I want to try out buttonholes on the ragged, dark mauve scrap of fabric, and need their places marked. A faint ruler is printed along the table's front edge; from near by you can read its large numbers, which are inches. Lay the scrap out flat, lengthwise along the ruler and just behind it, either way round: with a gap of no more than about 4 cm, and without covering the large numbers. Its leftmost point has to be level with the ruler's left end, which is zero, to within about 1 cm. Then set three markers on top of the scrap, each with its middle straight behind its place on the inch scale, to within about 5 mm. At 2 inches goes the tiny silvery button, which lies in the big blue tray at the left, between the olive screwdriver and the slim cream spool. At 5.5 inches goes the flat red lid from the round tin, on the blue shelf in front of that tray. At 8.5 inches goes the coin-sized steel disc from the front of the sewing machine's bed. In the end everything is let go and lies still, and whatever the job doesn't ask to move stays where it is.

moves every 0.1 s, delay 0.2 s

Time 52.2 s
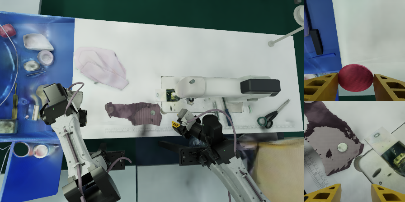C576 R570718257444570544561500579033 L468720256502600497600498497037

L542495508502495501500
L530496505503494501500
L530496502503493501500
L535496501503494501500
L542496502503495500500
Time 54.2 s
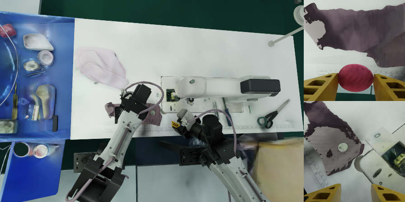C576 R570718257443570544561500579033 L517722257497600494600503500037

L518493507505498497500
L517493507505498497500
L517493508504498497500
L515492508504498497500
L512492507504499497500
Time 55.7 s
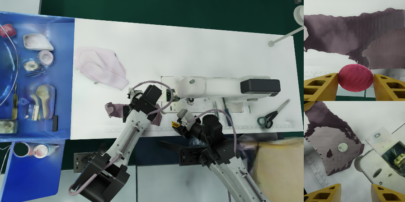C576 R570718257443570544561500579033 L524721259498600498600502502037

hold
hold
hold
L507511505
L512519510
L514525509
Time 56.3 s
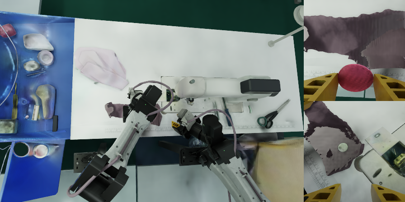C576 R570718257443570544561500579033 L525720259499600499600501502037

L510526505496499502500
L509522504497499502500
L506516503498499502490
L503515500498500502504
L501515499
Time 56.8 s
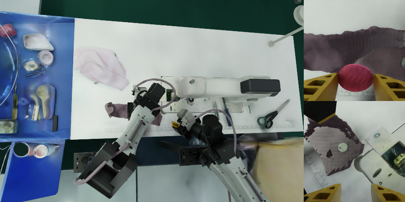C576 R570718257444570544561500579033 L530727264500600501600500502037

L499516497497500502500
L497518494496500502500
L496518493496500503500
L494519491495500503500
L492519489495500504500
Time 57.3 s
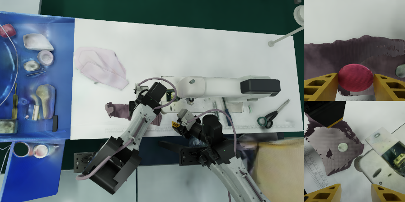C576 R570718257444570544561500579033 L532729266502600503600498502037

L492519488494500504500
L492517488494500504500
L492516488495500504500
L492514488495500503500
L492514488495500504500
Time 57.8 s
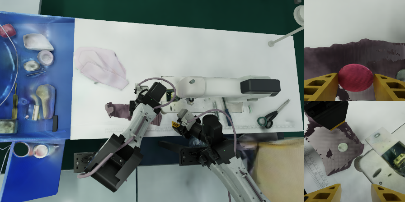C576 R570718257444570544561500579033 L533731266502600503600498502037

L492513488495500504490
L492513489495500503504
L494511491496500503500
L497506495497500502500
L499502498
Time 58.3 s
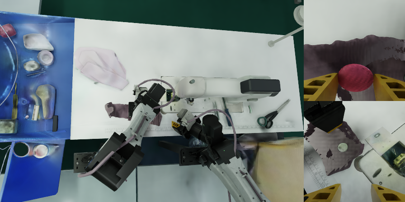C576 R570718257444570544561500579033 L531733264500600500600500502037

hold
hold
hold
L500500499500500500514
L500500499500500500512
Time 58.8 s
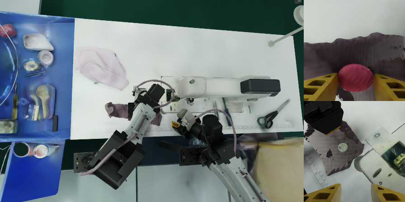C576 R570718257444570544561500579033 L531734264499600499600501502037

L500500499500499500508
hold
hold
hold
L502491503503500497500
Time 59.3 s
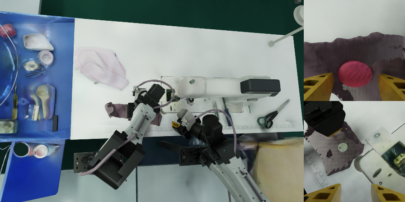C576 R570718257444570544561500579033 L531734264499600499600501503049

L504482507507500495500
L491476505505496496500
L476473504503492498500
L470477502501491500500
L464482503500489500500
L460484501500488500500
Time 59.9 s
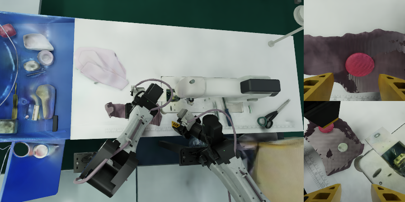C576 R570718257444570544561500579033 L528729264501600501600499507049

L462486501500489500500
L462487501501490500500
L461489501501489500500
L458490499501488500500
L456492499501488500500
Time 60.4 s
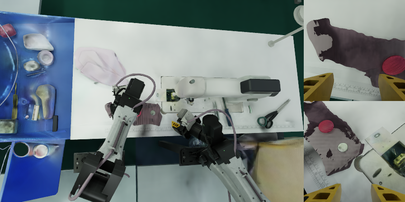C576 R570718257444570544561500579033 L513724263500600498597501526049

L455494499502487500500
L456495499502488500500
L457496498502488500495
L456496497501488501495
L457497497501488501500
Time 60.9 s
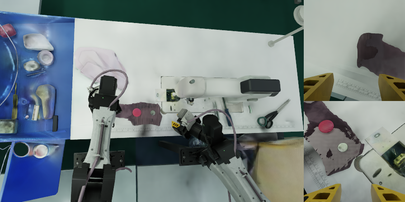C576 R570718257444570544561500579033 L495722263500600498588501548048

L456497497501488501500
L455497498502488501500
L456497498501488501500
L456497499501488501500
L453496503502487501500
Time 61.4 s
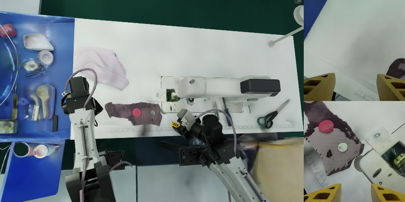C576 R570718257444570544561500579033 L478723261501600498575501567045

L453494505503488502500
L451494506503488502494
L450494506503487502494
L450494506503487503500
L450495506503487503500
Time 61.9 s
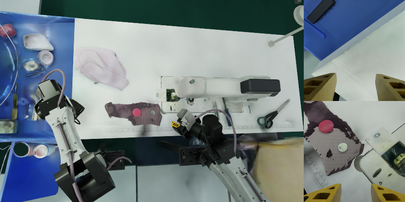C576 R570718257444570544561500579033 L462724259503600496558502581041

L449496505503486503500
L449496504503486503500
L449500504503487504500
L449504504503486504500
L452506502502487503500
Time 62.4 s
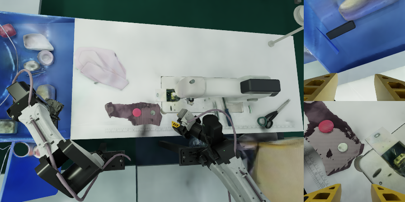C576 R570718257444570544561500579033 L444724259504600496540502592040

L454511501502487503500
L454515502502487503500
L456517501502488503500
L458520501501489503500
L460521501502490503500
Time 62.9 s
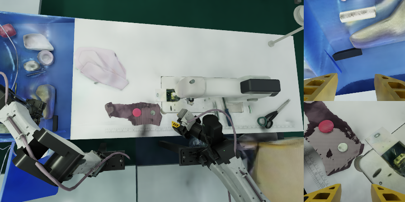C576 R570718257444570544561500579033 L429731259504600497525501597040

L463521501502491503500
L472513499501493503500
L475510500501494503500
L475508501502495503500
L473509501502495504500
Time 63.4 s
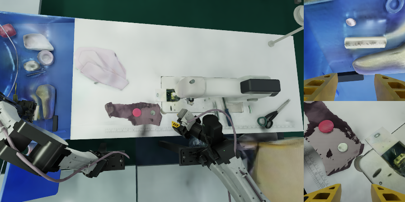C576 R570718257444570544561500579033 L420741259505600497515502599040

L477509499501495503500
L479506500501496503500
L479504500501496503500
L479504500502496503500
L479504500502496504500
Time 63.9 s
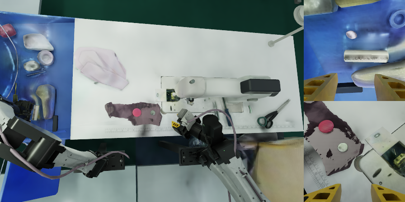C576 R570718257444570544561500579033 L416746259505600498511502599040

L481504499501496503500
L482502500501497503500
L483500500501497503500
L485499499501498503500
L485498499501498503500
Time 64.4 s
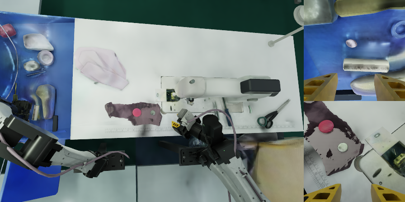C576 R570718257444570544561500579033 L413748260504600498509502600040

L486498499501498503500
L486498499501498503500
L486498499501498503500
L488498499501498503500
L493499499
L497500500
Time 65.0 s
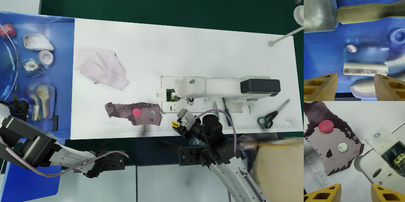C576 R570718257444570544561500579033 L411748260503600499508501600040

hold
hold
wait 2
L499510498500500501488
L498518496500500502488
L502523493499500501494
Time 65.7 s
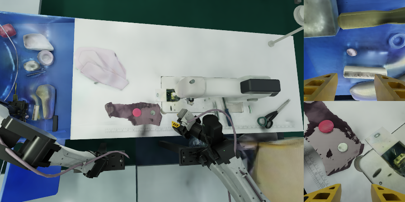C576 R570718257444570544561500579033 L409748260501600500507500600037

L509524488
L511518488497501497500
L510516490497501497500
L509514492497501498500
L510515493497501498500
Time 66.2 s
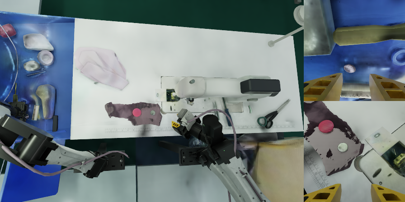C576 R570718257444570544561500579033 L407754260497600502506498600028

L511515492497501497500
L510514492497501497500
L510514492497501497500
L508511492497501498500
L508509493497502498500
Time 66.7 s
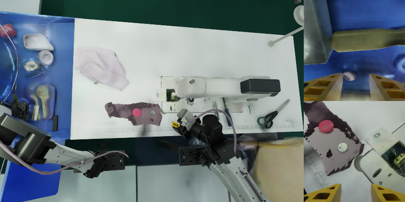C576 R570718257444570544561500579033 L406758260497600502506498600028

L508507493497502498500
L508506493498501498500
L507505493498501498500
L507505493498501498500
L508505493498501498500
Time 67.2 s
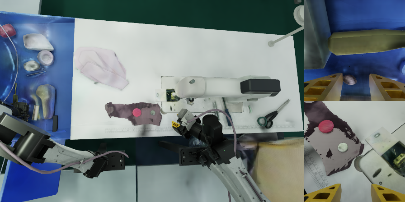C576 R570718257444570544561500579033 L406759260498600502506498600028

L508505494498502498500
L506503495
L502501498
hold
hold
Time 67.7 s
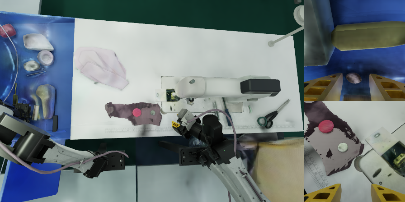C576 R570718257444570544561500579033 L408760259499600500506500600028

hold
L500500500500500500479
L500500500500500500479
L500500500500500500491
L500500500500500500493
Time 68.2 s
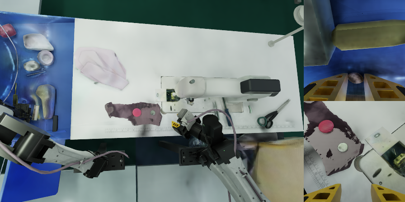C576 R570718257444570544561500579033 L408761258499600500507500600016

L500500500500499500493
L500500500500500500493
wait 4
L501487500
L501473500
L504458501500503501490
L502443505502505504490
L506432509503510505490
L515430509503514504490
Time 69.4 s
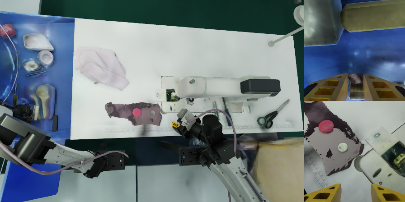C576 R570718257444570544561500579033 L411756256504600497508502600015

L528437508502520503490
L538443511503524502490
L542454511502525502490
L541463510503524502490
L538471509502521501490
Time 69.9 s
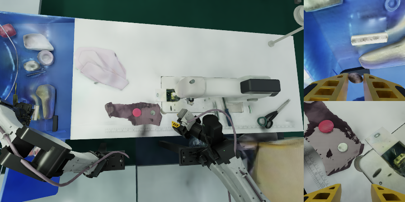C576 R570718257444570544561500579033 L421734257502600498526501597015

L539476508502521501490
L541479509503521501490
L542481507502520501490
L543483507502520501490
L544485507503519501490
